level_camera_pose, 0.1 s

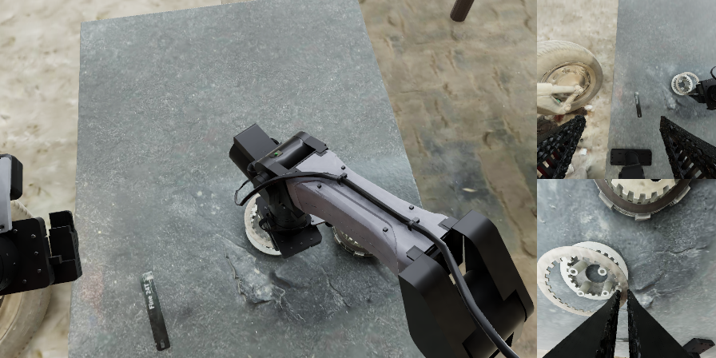R 30 750 268, 1 100 -2, 42 -2 -91, 12. L -262 501 171, -8 88 47, 98 0 18, 94. Camera 808, 0 89 45, 100 0 0
R507688317501600498542498409012 L435625293492588547598500518094

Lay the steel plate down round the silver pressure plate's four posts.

R507694317501600498542498409000
